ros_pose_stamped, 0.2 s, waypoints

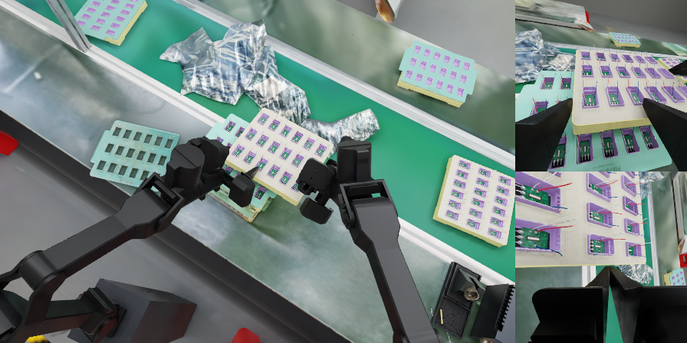R 471 -42 164, 55 33 -76, 83 -17 53, 0. L 420 143 176, 81 -37 -46, -33 -93 18, 84. Camera 141 3 855, 36 13 -92, 37 -93 2
right_pose: {position: {x: 0.4709, y: -0.0424, z: 0.1640}, orientation: {x: 0.687, y: 0.640, z: 0.337, w: 0.070}}
right_gripper: {position: 0.0000}
left_pose: {position: {x: 0.4199, y: 0.1430, z: 0.1759}, orientation: {x: 0.848, y: -0.100, z: 0.494, w: 0.162}}
left_gripper: {position: 0.0843}

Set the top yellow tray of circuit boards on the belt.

right_pose: {position: {x: 0.4717, y: -0.0448, z: 0.1681}, orientation: {x: 0.677, y: 0.649, z: 0.341, w: 0.064}}
left_pose: {position: {x: 0.4221, y: 0.1216, z: 0.1800}, orientation: {x: 0.843, y: -0.112, z: 0.495, w: 0.177}}
left_gripper: {position: 0.0823}
